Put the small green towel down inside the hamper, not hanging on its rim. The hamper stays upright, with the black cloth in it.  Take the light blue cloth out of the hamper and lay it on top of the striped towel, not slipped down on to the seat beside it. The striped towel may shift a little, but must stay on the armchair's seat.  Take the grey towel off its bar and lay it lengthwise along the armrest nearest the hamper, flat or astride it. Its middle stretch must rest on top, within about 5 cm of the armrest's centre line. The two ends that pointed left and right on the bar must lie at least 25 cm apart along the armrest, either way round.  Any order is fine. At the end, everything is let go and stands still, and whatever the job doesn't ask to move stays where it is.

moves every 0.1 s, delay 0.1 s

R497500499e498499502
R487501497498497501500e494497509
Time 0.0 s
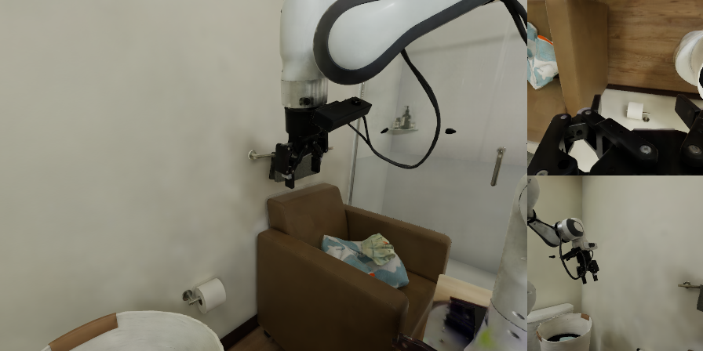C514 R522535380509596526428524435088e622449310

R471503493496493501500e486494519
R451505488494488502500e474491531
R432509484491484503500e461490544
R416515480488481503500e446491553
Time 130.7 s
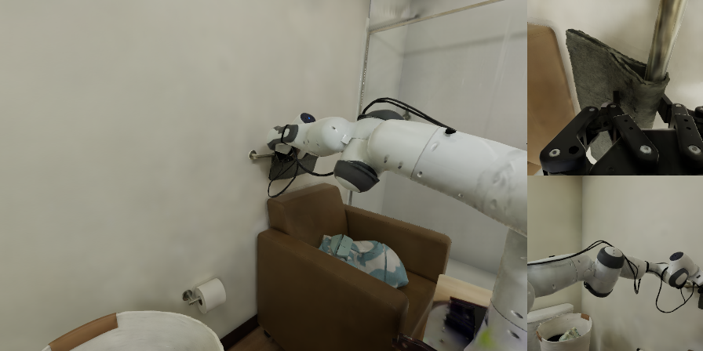C514 R519548557473557577459420545047e566518397

R507502500
R507502500
R507502500
R507502500
R507502500
R507502500
R507502500
R507502500
R507502500
R507502500
R506497498
R506493496502501500500
R506488494502502501500
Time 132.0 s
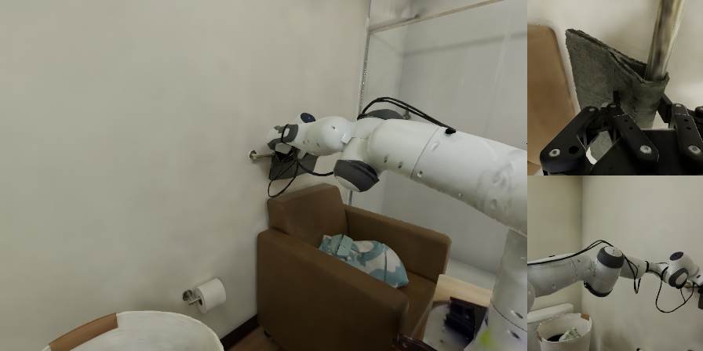C514 R519548557473557577459420545047e565517396

R506485493503502501500
R505484493503501501500
R504483494
R502485495
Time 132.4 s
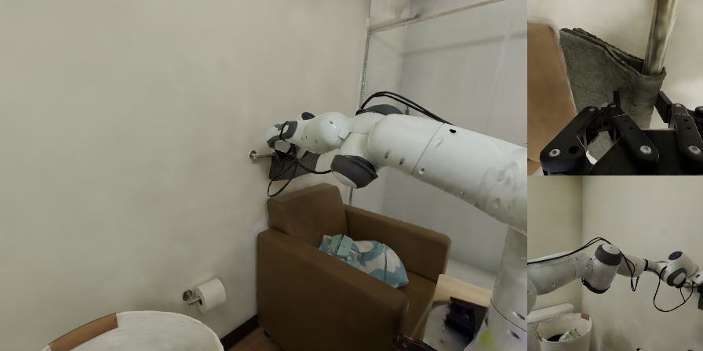C514 R521546555474556578460420544047e563514394

R501486497
R499488498
R498488499
R497489499
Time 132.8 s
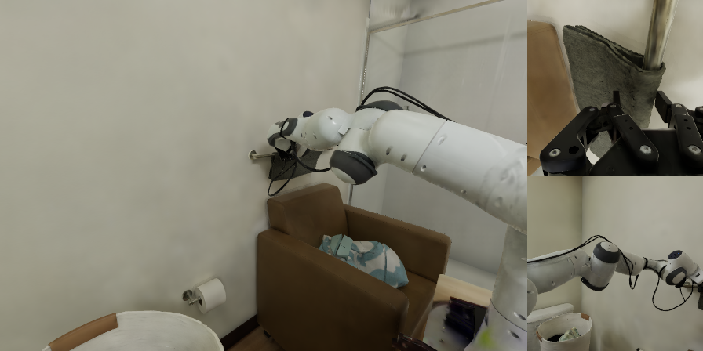C514 R522546555474557578460420545047e562512393

R496488499
R496489499
R495490500
R496491500
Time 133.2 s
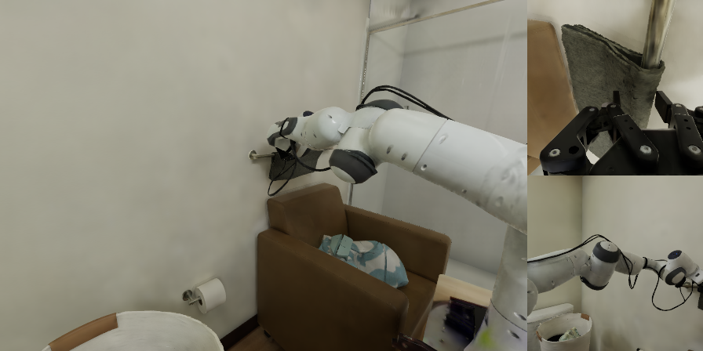C514 R521544555474555579460419544047e562511393

R497493501
R499496501
R500498501
hold
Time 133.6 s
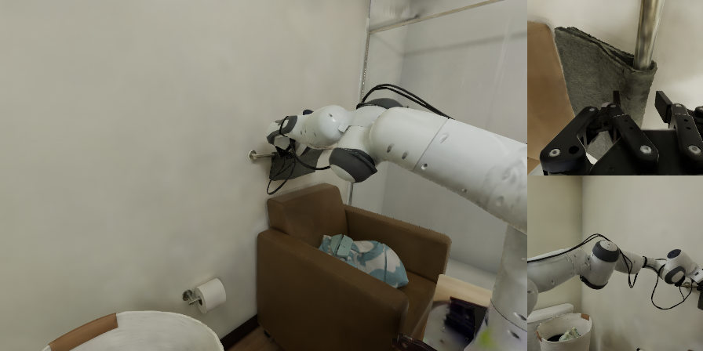C514 R521543554473555579461419543047e562511392

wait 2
R499500502
R497499504
R496500505
R495501506
R495502507
R495504508
R495506509
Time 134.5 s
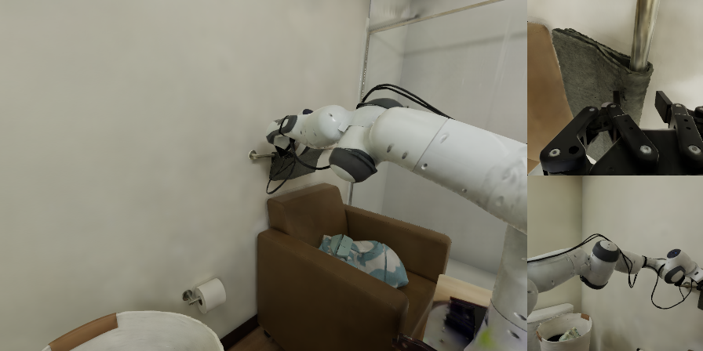C514 R520542555473554580461418542047e562511393

R495507509
R495508510
R495509509
R495509509
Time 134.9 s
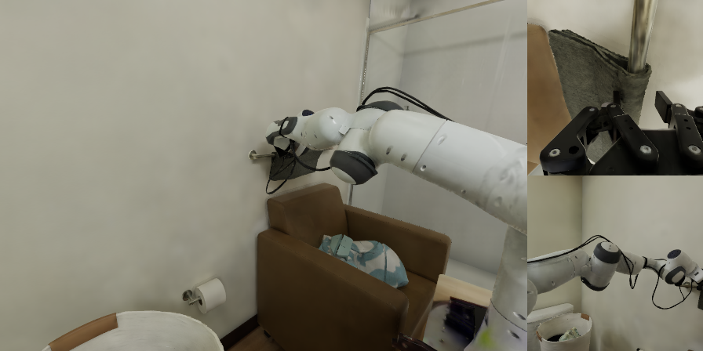C514 R519542556472553580462418542047e563513394

R495510509
R495509508
R494509508
R494509508
